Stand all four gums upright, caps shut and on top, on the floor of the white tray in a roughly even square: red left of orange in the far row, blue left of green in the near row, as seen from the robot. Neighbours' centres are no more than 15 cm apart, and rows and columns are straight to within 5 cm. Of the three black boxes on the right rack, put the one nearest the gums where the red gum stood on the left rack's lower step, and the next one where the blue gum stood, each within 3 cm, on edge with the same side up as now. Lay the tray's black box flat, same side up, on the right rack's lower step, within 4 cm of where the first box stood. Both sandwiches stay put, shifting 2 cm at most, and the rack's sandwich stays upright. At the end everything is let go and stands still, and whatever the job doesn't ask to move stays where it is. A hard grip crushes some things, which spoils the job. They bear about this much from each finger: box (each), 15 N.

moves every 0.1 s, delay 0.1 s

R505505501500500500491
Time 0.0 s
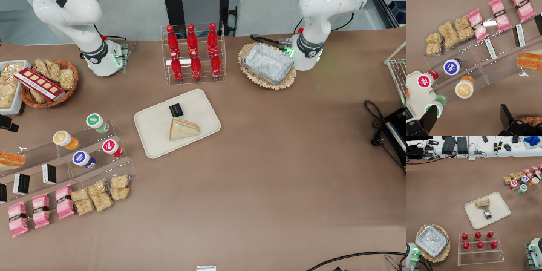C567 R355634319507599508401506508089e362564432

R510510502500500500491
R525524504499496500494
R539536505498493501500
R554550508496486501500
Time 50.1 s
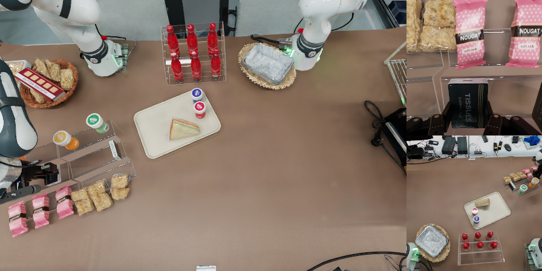C567 R344703302499599514405504469050e358583399

R493510495499498504500
R493509495499498504500
R493509494499498504500
R493509494499498504500
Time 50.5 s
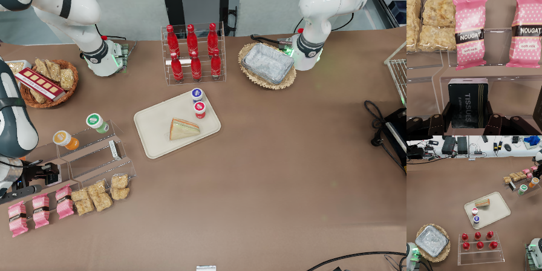C567 R344704302499599514405503469050e358583399

R493508495499498504500
R496506496499499503500
R499503497
R500500498
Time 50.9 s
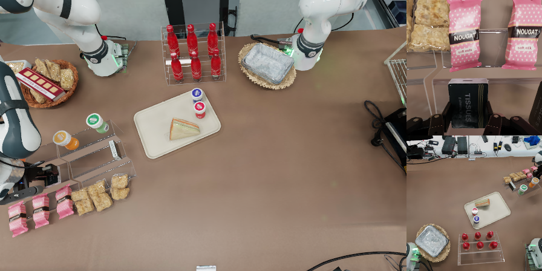C567 R342706301496599513405501467050e359584398

R500498499
R500498499
R500498499
R500498500
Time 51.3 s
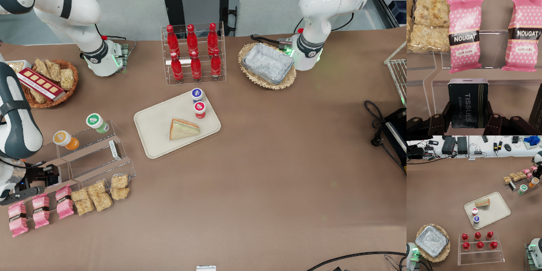C567 R342706300495599513406500467050e359584397

R500498500
hold
hold
hold
hold
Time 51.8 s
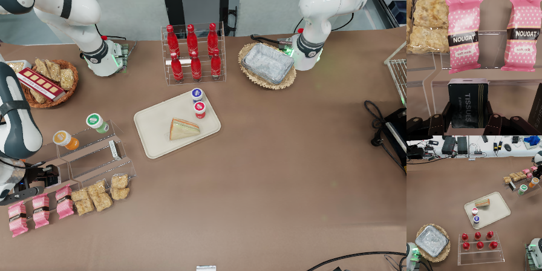C567 R342706300495599513405500468050e359584397

hold
R500500501
R500502501
R500502501500500500518
R500502501500500500518
R500502501500500500515
R500502501500500500505
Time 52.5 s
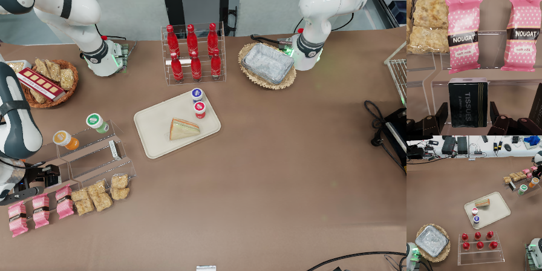C567 R342706300495599513405500468065e359584397

R500502501
R500502501
R500502501
R500502501
R500502501
R500502501
hold
R500494500
R500487499
